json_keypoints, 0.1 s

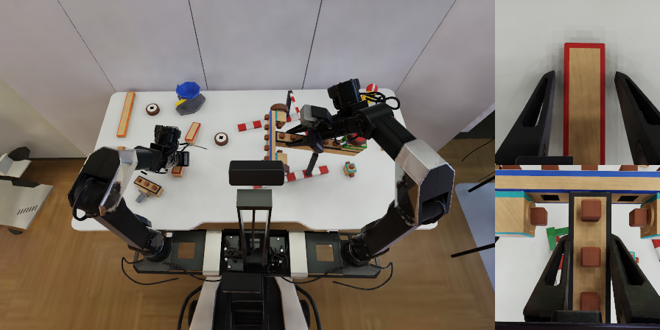R 244 -93 240, 7 83 -56, 99 -1 12, 31. L 296 274 27, 51 -3 -86, -4 -100 1, 48. Camera -173 1 859, 47 3 -88, 3 -100 -2
{"right": {"points": [235.7, -192.9, 306.1, 219.1, -93.2, 236.6, 269.8, -93.7, 242.5]}, "left": {"points": [235.1, 277.4, 130.7, 294.4, 240.0, 27.5, 297.2, 308.3, 27.0]}}

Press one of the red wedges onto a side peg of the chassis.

{"right": {"points": [235.6, -192.9, 306.2, 234.5, -93.4, 238.4, 254.3, -93.6, 240.7]}, "left": {"points": [236.6, 277.5, 125.8, 296.1, 260.6, 22.0, 297.4, 288.3, 22.0]}}
